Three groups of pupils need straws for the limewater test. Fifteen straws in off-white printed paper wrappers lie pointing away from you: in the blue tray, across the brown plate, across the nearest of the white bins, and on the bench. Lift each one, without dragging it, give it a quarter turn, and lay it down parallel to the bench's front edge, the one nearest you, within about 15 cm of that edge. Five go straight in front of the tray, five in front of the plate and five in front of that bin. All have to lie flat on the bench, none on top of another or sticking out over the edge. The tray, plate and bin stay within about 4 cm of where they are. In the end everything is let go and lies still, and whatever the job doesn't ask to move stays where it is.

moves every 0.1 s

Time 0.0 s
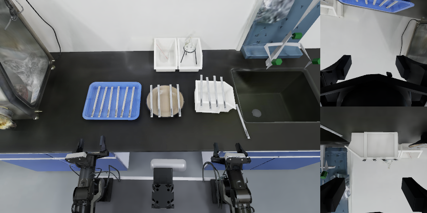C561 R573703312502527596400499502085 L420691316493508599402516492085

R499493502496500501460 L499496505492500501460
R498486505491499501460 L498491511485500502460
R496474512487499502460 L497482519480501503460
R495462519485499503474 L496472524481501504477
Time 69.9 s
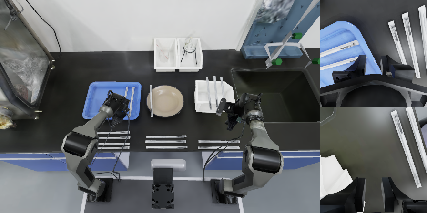C561 R583708347495599512456508411024 L444719355489599510458505410027

R484471531508515505500 L522485521503514502500
R485473529507514505500 L520486519503513502500
R485472530508515505500 L522484521503514502500
R484471532510517506500 L524483523504515502500
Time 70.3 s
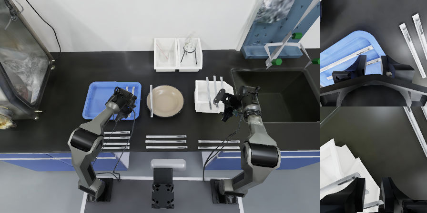C561 R580703355495598517445511417024 L451717361489599513447505415027

R487475526509514505500 L519484519504513502500
R486474528509515506500 L521484520504514502500
R485472532509517507500 L523482523505516502500
R484471535510519508500 L526480526506518502500
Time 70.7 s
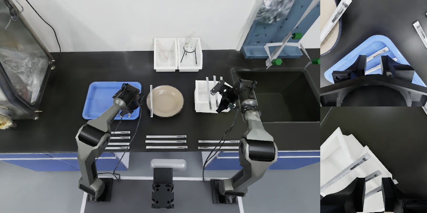C561 R575698364494597524430513430024 L460715368490598517433506426027

R483471535510520508500 L527479526507519502500
R484473533510520508500 L525480525508519502500
R485473532510520508500 L523480524509520502500
R487475531510520508500 L521480522508520502500
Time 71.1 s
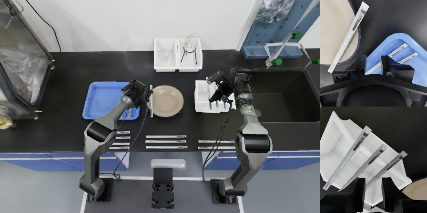C561 R571695373493595529418511444024 L468714374492597521420506440027

R488476530510521508500 L521478522508520501500
R490478528509521507500 L520478521508520501500
R491479528509521507500 L519478520508520501500
R493481526508520506500 L518478519508519501500
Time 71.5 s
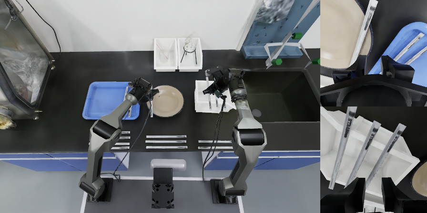C561 R566695382494594532406505467024 L475714380494596526408505461027

R494483522508519505500 L517478517508518500500
R497481516508514504500 L513478513508514499500
R498481514507513503500 L512478512507513499500
R498481513508512503500 L512477513507512499500
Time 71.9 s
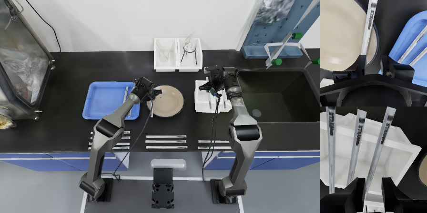C561 R564698385496595531402502481024 L478715383496596527403503475027

R499481512508513503500 L512476513508512499500
R500480510508510502500 L509476510507509498500
R501479510508510502500 L509477510507510498500
R501480511508511502500 L509478511507511498500
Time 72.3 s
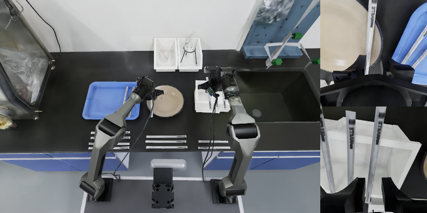C561 R563701386498595530400500493024 L480716384497596528401502485027

R501481510508512502500 L510478511507512498500
R501479509508510501500 L509477510507510497500
R501476509509506501500 L507475509508506497500
R501474509509503500500 L505474509508503496500
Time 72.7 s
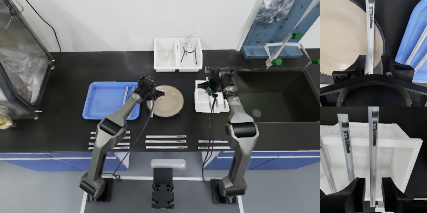C561 R564703386500596528400499502024 L481717385498596527400500494027

R501473509509502500500 L505473509508502496500
R502472508509501500500 L505473509508502496500
R502473507509501500500 L505473509508502496500
R501476506508501500500 L504475508507501496500
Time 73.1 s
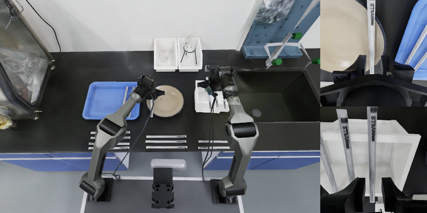C561 R563700387500595531400499502024 L482714386500595530400502495027

R501481505507501500500 L503481506506501497500
R501487504505500500500 L502489504503500498500
R500494503 L501496502
R500498502
